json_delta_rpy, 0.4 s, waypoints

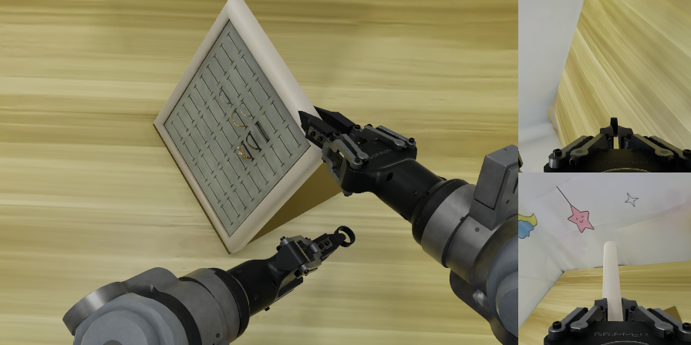R 415 12 202, 63 68 -37, 48 -72 -51, 16. L 304 -31 113, 50 -64 -59, -37 46 -81, 7. Camera 97 40 1000, 30 2 -95, 6 -100 0

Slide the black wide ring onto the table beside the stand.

{"right": {"position": {"x": 0.2, "y": 0.0, "z": -0.1}, "rotation": {"roll": 0.1, "pitch": -0.1, "yaw": 0.0}, "grip": 0.00}, "left": {"position": {"x": 68.8, "y": -101.9, "z": -61.7}, "rotation": {"roll": 2.7, "pitch": 2.0, "yaw": 3.4}, "grip": 0.00}}
